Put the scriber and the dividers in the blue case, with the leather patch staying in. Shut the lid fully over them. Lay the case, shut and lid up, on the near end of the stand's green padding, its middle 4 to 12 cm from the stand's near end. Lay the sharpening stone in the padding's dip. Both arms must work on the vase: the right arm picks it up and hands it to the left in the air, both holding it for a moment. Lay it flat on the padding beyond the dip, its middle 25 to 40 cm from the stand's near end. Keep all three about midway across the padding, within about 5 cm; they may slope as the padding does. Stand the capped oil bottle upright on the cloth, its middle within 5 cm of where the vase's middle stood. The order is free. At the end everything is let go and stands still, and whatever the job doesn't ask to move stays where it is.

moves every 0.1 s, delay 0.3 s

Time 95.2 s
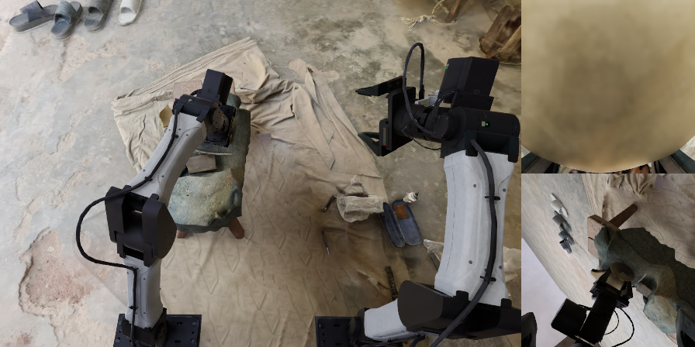C566 R551627341447561559518576438089 L476681365509590542522457588058

R510518502495505493500 L502495508503500503490
R510518502495505493500 L502496508503500503490
R510518502495505493500 L502496508503500503490
R510518502495505493500 L502495508504501503490
R509517502495504494500 L501496508504501503490
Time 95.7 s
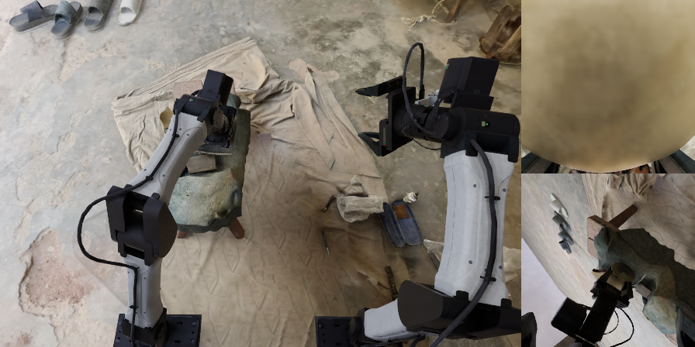C566 R551627341447561559519576438089 L476681365509591541521458588058

R507513501496503495500 L501496508504500503490
R504510501497502497500 L502496508504501503490
R503508501498501498500 L502496508504501503490
R502508501498501498500 L501496508504501503490
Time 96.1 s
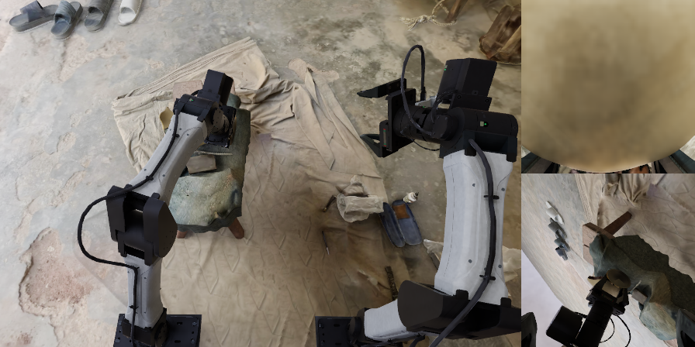C566 R553629341451564559520574436089 L476681365509591541521458588058

R502507501 L502496508504501503490
R502506501 L502496508504501503490
R502505501 L502496508504501503490
R502505501 L502496508504501503490
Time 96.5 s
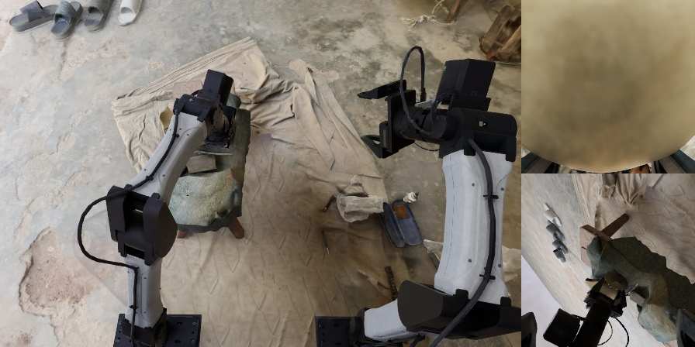C566 R553630341451565559520574435089 L476681365509591541521458588058

R502504501 L502496508504501503490
R502504501 L501495508504500503490
R502504501 L501496508503500503490
R502504501 L501496507503500502490
R502504501 L501495507503501502490
R501504501 L500496506503501502490
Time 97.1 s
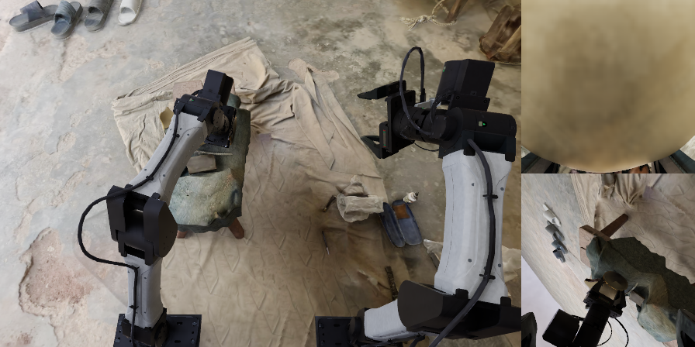C566 R553630341451565559520573435089 L476681365509591541521458588058

R501504501 L500496506503500502490
R500503501 L500496506503500502490
R499503501 L500496506503501502490
R499503501 L500496506503501502490
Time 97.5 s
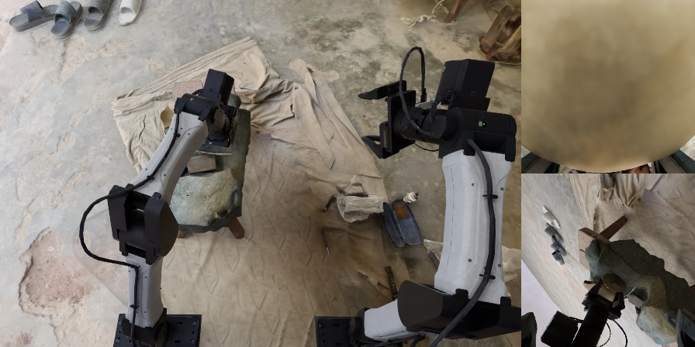C566 R554630341453566559520573435089 L476681365508591541522458588058

R499503501 L500496506503501502490
R499503501 L500496506503501502490
R499502501 L500496506503500502490
R499502501 L500496506503500502490
L500496505503500501490
L500496504503500501490
L500496504
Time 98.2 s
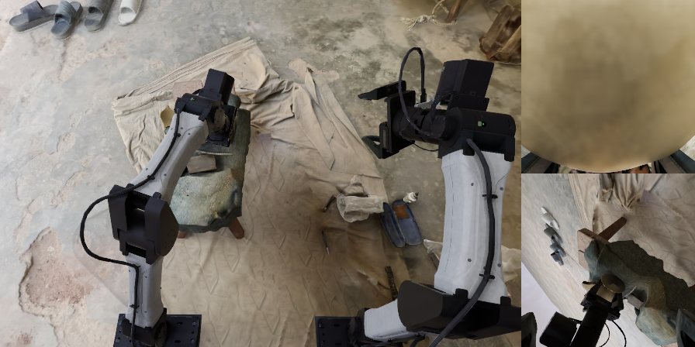C566 R554631341453566559520573435089 L477681365508591541522458588058

L500496504
L500496504
L500496504
L500496504
L500496504
L500496504
L500497504
L500496504503500501525
L500497504502500501525
L500497503502500501520
L499504495
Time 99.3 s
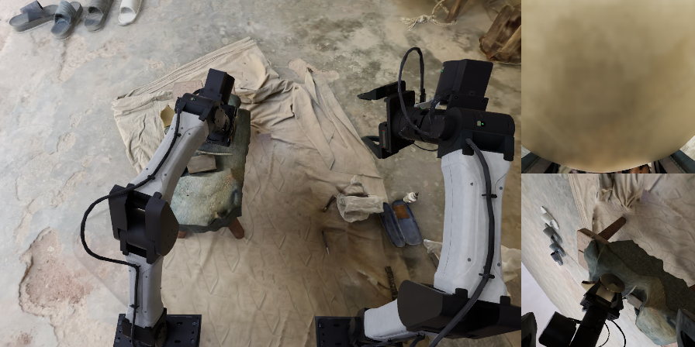C566 R554631341453566559521573434089 L477681366508590542522457588060

L498508493496499500500
L498508493496499499500
R501511498499500498500 L496492483495498500500
R501522497499500497500 L494476472494498500500
